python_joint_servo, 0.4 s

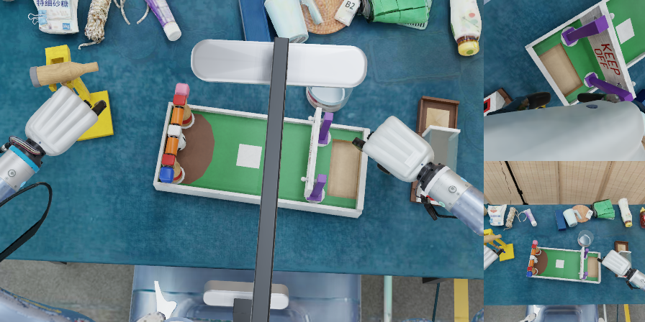R joints 39 -56 -2 -93 -107 64 -5, 371 -218 164, 8 27 -96, 55 79 27, 36, tips -7 93 120, -23 120 145, -25 79 89, -39 79 74, -58 82 68. L joints -27 -55 -2 -87 105 73 15, 404 316 205, 34 -18 -92, 63 -68 37, 50, tips 5 88 129, 24 130 146, 24 77 86, 39 75 74, 56 75 66. Camera 32 7 1244, 28 2 -96, 6 -100 0
right.servo_j([0.686, -0.981, -0.032, -1.618, -1.867, 1.112, -0.091])
right.gripper.move(0.036)
right.move_thumb(-0.007, 0.093, 0.120)
right.move_index(-0.023, 0.120, 0.145)
right.move_middle(-0.025, 0.079, 0.089)
right.move_ring(-0.039, 0.079, 0.074)
right.move_little(-0.058, 0.082, 0.068)
left.servo_j([-0.473, -0.955, -0.040, -1.515, 1.824, 1.282, 0.267])
left.gripper.move(0.050)
left.move_thumb(0.005, 0.088, 0.129)
left.move_index(0.024, 0.130, 0.146)
left.move_middle(0.024, 0.077, 0.086)
left.move_ring(0.039, 0.075, 0.074)
left.move_little(0.056, 0.075, 0.066)

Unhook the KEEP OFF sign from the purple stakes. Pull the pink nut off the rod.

right.servo_j([1.070, -0.954, -0.059, -1.591, -2.051, 0.902, 0.006])
right.gripper.move(0.034)
left.servo_j([-0.815, -0.969, -0.013, -1.388, 1.994, 1.066, 0.270])
left.gripper.move(0.048)
